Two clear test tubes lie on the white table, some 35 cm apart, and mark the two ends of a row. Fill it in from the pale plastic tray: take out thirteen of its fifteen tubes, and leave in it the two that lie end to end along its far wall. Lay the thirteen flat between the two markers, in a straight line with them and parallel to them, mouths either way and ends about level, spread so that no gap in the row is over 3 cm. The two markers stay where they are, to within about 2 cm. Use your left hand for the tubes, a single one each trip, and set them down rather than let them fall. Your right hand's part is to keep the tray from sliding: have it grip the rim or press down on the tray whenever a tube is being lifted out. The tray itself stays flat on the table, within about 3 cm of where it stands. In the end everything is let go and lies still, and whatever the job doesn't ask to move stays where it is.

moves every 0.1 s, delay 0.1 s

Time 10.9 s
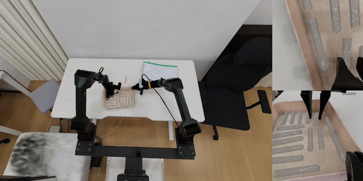C562 R490763394405532499498498600004 L446770385515599499486501401020

R502508498 L501507501501500499500
R502508498 L501507501
R502508498 L501506500
R502508498 L501507500
R502508498 L501509500
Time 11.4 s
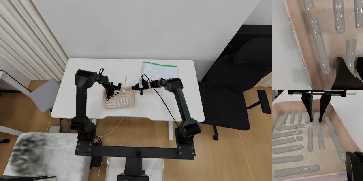C562 R490763394405532499498498600004 L447772386516599500486502401019

R502508498 L500500500
R502508498 L500500500
R502508498
R502508498
R502508498 L500500499500500500488
R502508498 L500499499500500500488
